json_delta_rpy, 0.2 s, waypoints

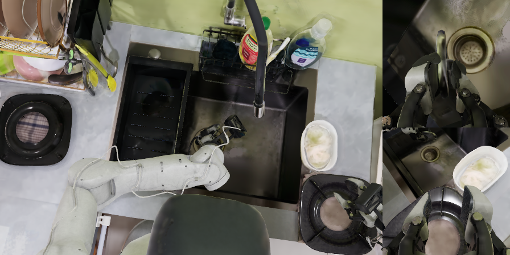R 289 -371 150, 53 69 -49, 79 -61 -1, 40. L 433 -18 -76, 56 -2 -83, -62 -67 -41, 13. Camera 161 14 1166, 23 3 -97, 14 -99 0

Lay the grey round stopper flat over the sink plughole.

{"right": {"position": {"x": -0.2, "y": 0.6, "z": 0.0}, "rotation": {"roll": -0.7, "pitch": -0.1, "yaw": 0.0}}, "left": {"position": {"x": 4.4, "y": -0.5, "z": -36.9}, "rotation": {"roll": 5.3, "pitch": 0.6, "yaw": -2.5}, "grip": 0.00}}
